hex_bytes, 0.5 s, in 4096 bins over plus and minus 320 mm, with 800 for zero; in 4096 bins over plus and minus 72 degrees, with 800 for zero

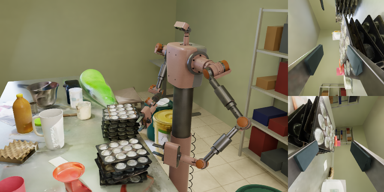R -35 801 1585, -42 14 -90, -14 -99 -8, 63. L 65 834 1343, -85 -1 53, -1 100 -1, 46. Camera 1035, 0 34 94, 100 0 0

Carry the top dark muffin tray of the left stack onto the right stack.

8057607B77F07FA7E57548038DC8D180E809810B6D
